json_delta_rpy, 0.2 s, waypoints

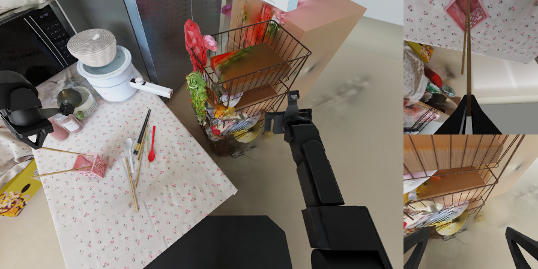R 606 -261 209, 83 -7 -56, 1 -99 14, 99. L 444 482 294, -35 28 -89, -62 -79 0, 5. Base. Camera 218 27 733, 50 0 -86, 0 -100 0

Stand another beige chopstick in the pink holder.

{"right": {"position": {"x": 0.0, "y": 0.0, "z": -0.3}}, "left": {"position": {"x": 21.5, "y": -16.8, "z": -46.1}, "rotation": {"roll": 2.5, "pitch": 4.9, "yaw": -0.4}, "grip": 0.00}, "base": {"forward": 0.0, "left": 0.0, "turn_left": 0.1}}
